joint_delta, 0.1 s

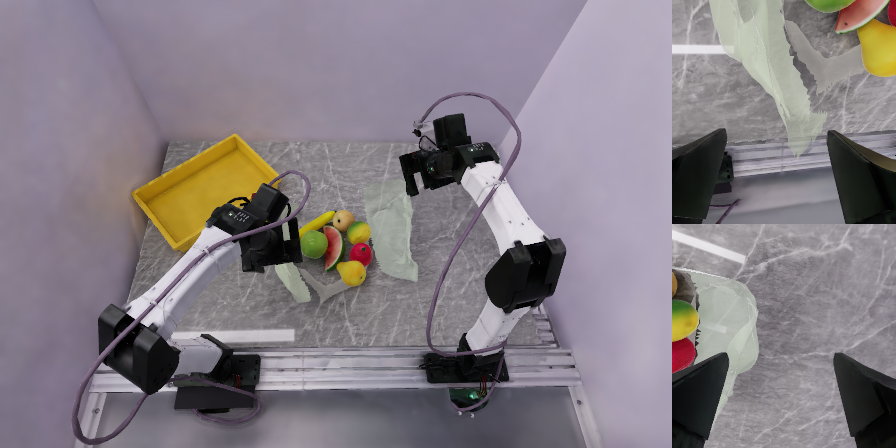R joints 12 103 100 -53 -2 -9, 426 -213 209, 54 15 -83, 35 -94 6, 86. L joints -30 76 69 -64 0 -37, 213 156 173, 28 -17 -94, 9 -97 20, 85. Camera -145 56 970, 51 -4 -86, -2 -100 4

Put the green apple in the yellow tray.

R505515552447504504500 L466592610473485709500
